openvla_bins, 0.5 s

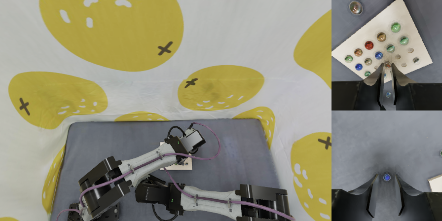R -68 323 763, -54 10 83, 41 -83 37, 30. L 50 210 809, 14 20 97, 82 52 -22, 12. Camera 851, 1 -41 -91

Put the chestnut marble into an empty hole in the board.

128 128 127 127 128 128 17 128 128 128 128 128 128 72
